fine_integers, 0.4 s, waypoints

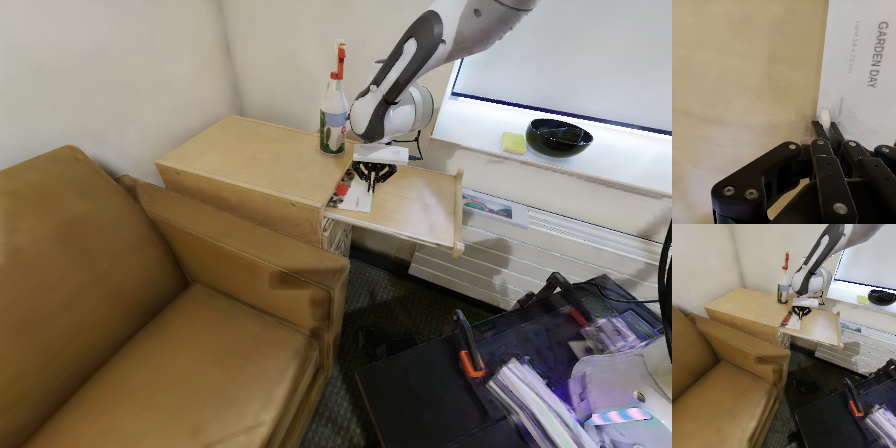R 654 54 -14, -1 -1 -100, 49 87 -1, 9. Camera 64 412 486, 66 -28 -70, -35 -94 4
65392,5353,-1355,-7920,-30352,198,869

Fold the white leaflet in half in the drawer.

62076,-386,-189,-7922,-30426,-42,47
